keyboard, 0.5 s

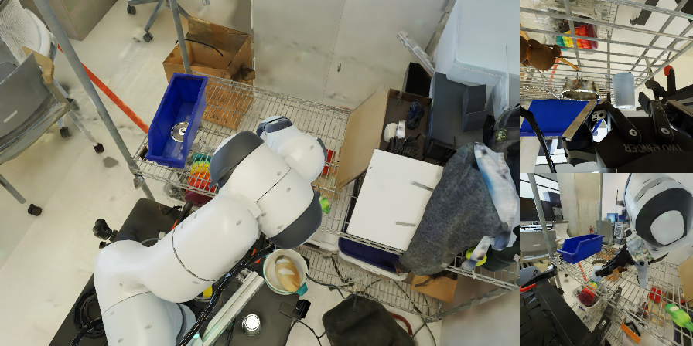R -70 1079 615, -72 68 11, -15 1 -99, 57. Camera 1096, 0 86 51, 100 0 0

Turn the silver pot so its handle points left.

> a13 r40 w35 k3 e5 l16 x3
